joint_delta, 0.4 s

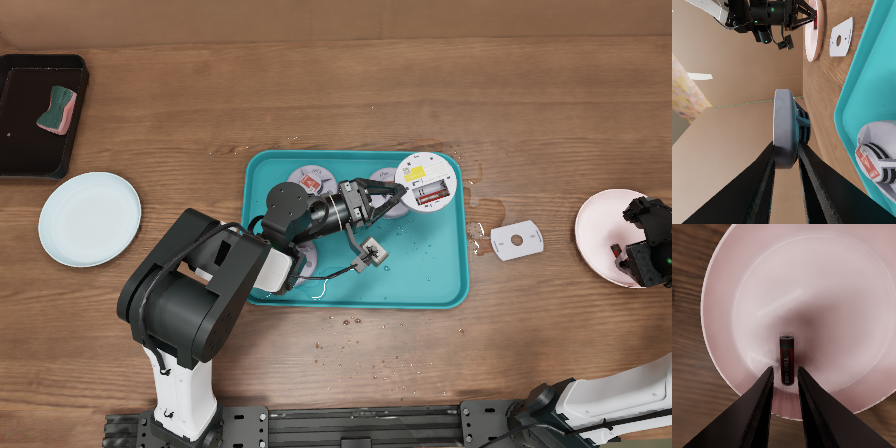R joints -46 107 63 -43 -9 -60, 250 -467 27, 15 6 -99, 26 -97 -2, 26. L joints -28 119 40 77 45 99, 344 -61 140, 31 -95 -1, 12 5 -99, 23. Camera 63 35 809, 33 0 -94, -3 -100 -1

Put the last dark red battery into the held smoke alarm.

R497507495513501489501 L500500500500500500477
